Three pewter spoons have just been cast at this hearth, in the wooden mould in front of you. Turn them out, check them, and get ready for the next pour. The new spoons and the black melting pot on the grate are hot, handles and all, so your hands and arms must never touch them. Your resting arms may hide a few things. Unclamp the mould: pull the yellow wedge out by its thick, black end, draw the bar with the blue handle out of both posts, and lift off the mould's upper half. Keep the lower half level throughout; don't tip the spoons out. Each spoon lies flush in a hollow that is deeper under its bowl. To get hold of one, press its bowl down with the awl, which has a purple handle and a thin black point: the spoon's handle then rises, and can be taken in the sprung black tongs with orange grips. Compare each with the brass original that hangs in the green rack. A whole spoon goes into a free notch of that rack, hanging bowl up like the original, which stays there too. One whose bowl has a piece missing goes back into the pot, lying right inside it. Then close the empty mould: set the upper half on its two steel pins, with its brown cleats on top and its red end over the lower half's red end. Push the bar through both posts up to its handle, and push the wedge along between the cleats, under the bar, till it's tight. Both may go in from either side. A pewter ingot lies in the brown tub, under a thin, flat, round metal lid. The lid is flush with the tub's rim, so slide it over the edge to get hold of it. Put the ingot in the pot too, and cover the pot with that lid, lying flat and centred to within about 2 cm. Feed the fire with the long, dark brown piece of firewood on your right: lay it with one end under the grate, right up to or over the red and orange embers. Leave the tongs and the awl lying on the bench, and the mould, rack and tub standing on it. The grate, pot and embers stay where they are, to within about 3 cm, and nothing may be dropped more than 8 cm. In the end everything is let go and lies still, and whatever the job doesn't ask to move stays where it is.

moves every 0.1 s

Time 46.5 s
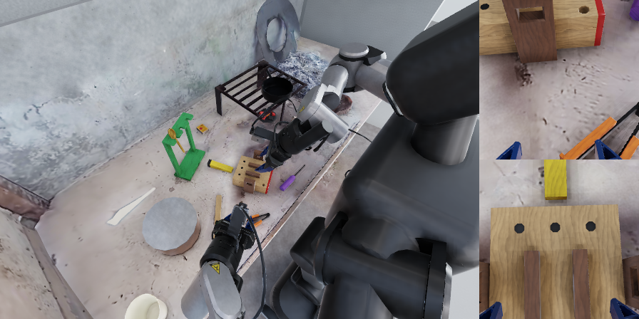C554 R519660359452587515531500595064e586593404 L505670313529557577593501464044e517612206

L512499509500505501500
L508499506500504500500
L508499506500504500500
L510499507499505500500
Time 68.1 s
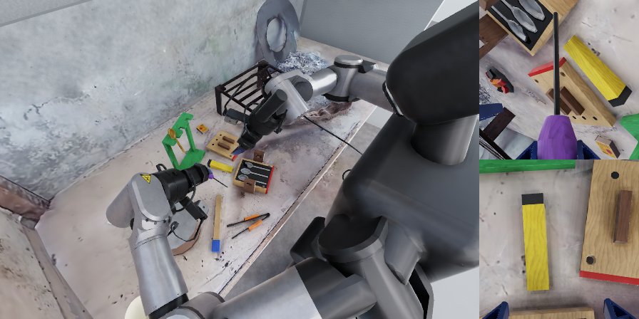C554 R497655373452587514535504594056e583600400 L474650342540567562422560485022e483606244

R546496457501488496500e506484508
R547499466502489495500e506486507
R544501474502491495500e505488506
R535501482501494496500e504490504
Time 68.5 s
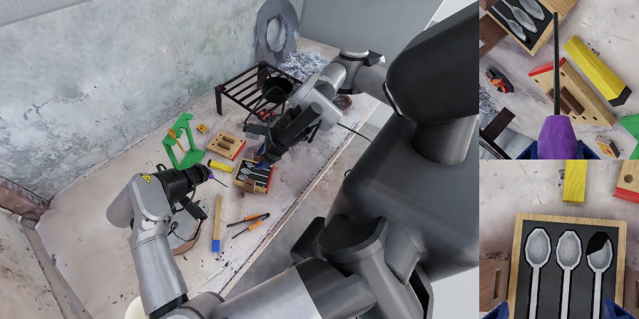C554 R518655357458590508520501598056e586594403 L474650342540567562422560485022e483606244

R521500491501496498500e503494503
R507499497e501498501
hold
hold
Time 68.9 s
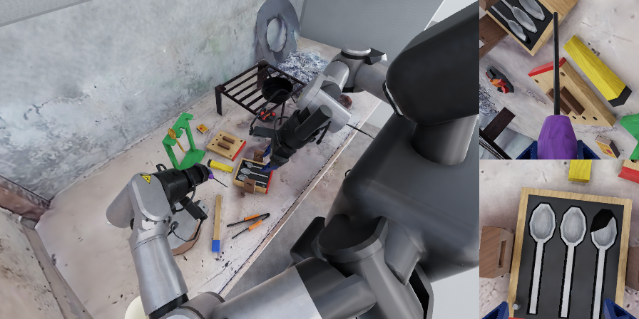C554 R522655355459591508518500598056e586593403 L474650342540567562422560485022e483606244

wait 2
R497500495500499501500e497498499
R492501483499495502500e491494495
R487502466498490503500e483488491
R483504454498486504500e476481485
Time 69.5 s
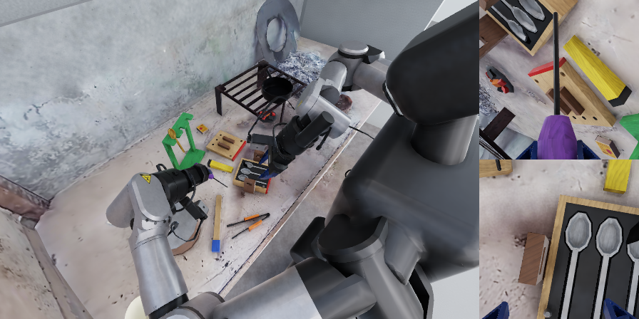C554 R518656345455589501508503600056e581589401 L474650342540567562422560485022e483606244

R484507447498484504500e472475480
R488511446499482503500e471471475
R493515450501481502500e472468471
R498518457502482502500e474467469
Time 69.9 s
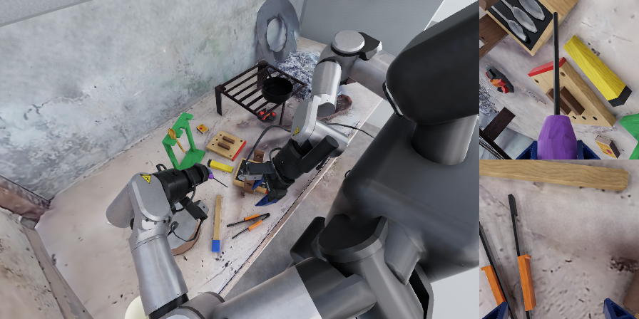C554 R514661323453587487482505598056e570578391 L474650342540567562422560485022e483606244

R501520467503483501500e478468468
R504521478504485500500e483471469
R503519489504489500500e487476472
R502515495504492500500e491482478
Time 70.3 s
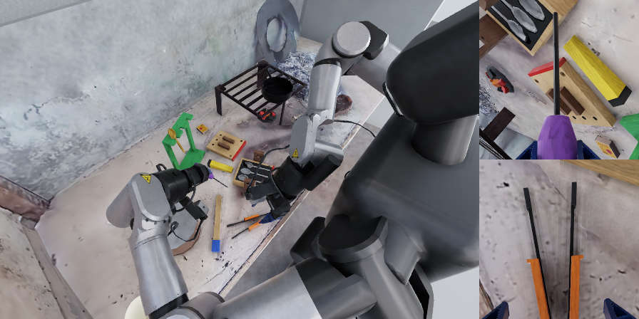C554 R516668314456588481465503594056e564568380 L474650342540567562422560485022e483606244

R501508499503495500500e495489486
R500503500e498495494
hold
hold
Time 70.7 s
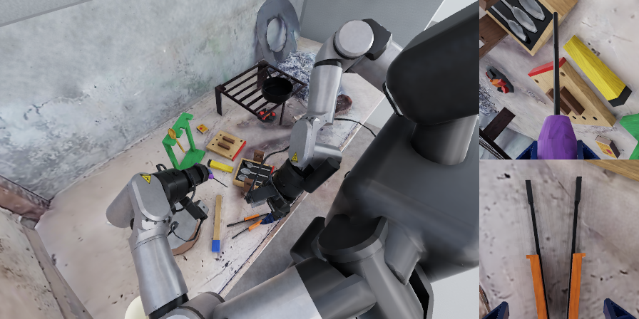C554 R516670314457588482461500592056e563566377 L474650342540567562422560485022e483606244

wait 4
R496504499499500503500
R493509497498500505500
R496514497497500505500e500533514
R496514497497500505500e502537515
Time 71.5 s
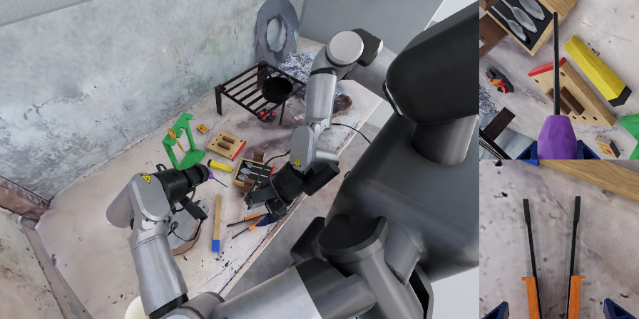C554 R512673313449584479460499592056e562574379 L474650342540567562422560485022e483606244

R497514496496500505500
R495513497496500506500
R497515498497501505500
R498516499497501505500
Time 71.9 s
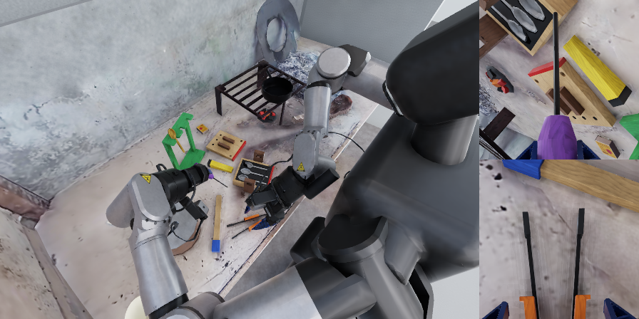C554 R509678312442577475460499592056e564585383 L474650342540567562422560485022e483606244

R499516499e507530507
R500516500e505525504
R499513499
R500513499
